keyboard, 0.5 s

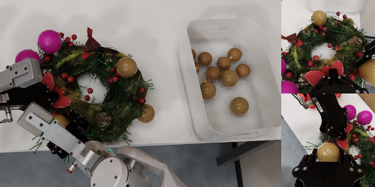R -43 743 213, -43 72 55, 53 -29 80, 48. L -59 764 286, 77 57 28, 32 3 -95, 1. Camera 855, 16 92 37, 99 -17 0

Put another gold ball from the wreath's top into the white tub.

R> d127 r26 w40 k2 e8 l5 x43 L> z2
